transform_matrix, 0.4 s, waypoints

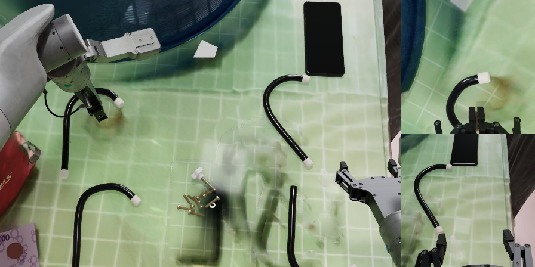R 462 -223 115, 81 11 -58, 12 -99 -2, 70. L 592 244 42, 17 -6 -98, -86 -50 -12, 3. Camera 148 25 965, 39 2 -92, 6 -100 0
right matrix: 0.579 0.122 0.806 0.462 0.055 -0.992 0.110 -0.223 0.814 -0.020 -0.581 0.115; gripper: 0.070
left matrix: 0.483 -0.858 0.175 0.592 -0.865 -0.498 -0.058 0.244 0.137 -0.123 -0.983 0.042; gripper: 0.003

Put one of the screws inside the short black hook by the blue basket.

left matrix: 0.484 -0.856 0.179 0.598 -0.864 -0.501 -0.058 0.252 0.140 -0.127 -0.982 0.015; gripper: 0.018
